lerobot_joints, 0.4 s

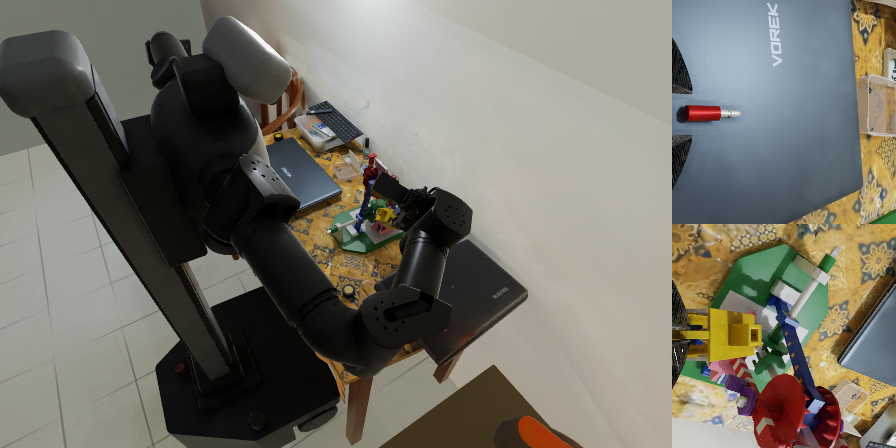R joints -53 -76 62 -121 -11 -3 53, 402 -152 204, 16 62 -77, 78 40 48, 6. L joints 49 90 -45 -138 45 -32 62, 169 283 52, 71 -2 -71, -3 -100 0, 28. Camera -62 -707 959, 30 60 -74, 89 -45 0
{"right_j1.pos": -53.3, "right_j2.pos": -76.2, "right_j3.pos": 61.6, "right_j4.pos": -120.6, "right_j5.pos": -11.0, "right_j6.pos": -2.5, "right_j7.pos": 53.1, "right_grip.pos": 6, "left_j1.pos": 49.1, "left_j2.pos": 89.8, "left_j3.pos": -45.1, "left_j4.pos": -138.3, "left_j5.pos": 44.9, "left_j6.pos": -32.1, "left_j7.pos": 61.6, "left_grip.pos": 30}

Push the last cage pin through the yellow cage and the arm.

{"right_j1.pos": -53.3, "right_j2.pos": -76.2, "right_j3.pos": 61.6, "right_j4.pos": -120.6, "right_j5.pos": -11.0, "right_j6.pos": -2.5, "right_j7.pos": 53.1, "right_grip.pos": 0, "left_j1.pos": 48.3, "left_j2.pos": 88.7, "left_j3.pos": -44.3, "left_j4.pos": -137.5, "left_j5.pos": 46.1, "left_j6.pos": -31.2, "left_j7.pos": 60.3, "left_grip.pos": 26}
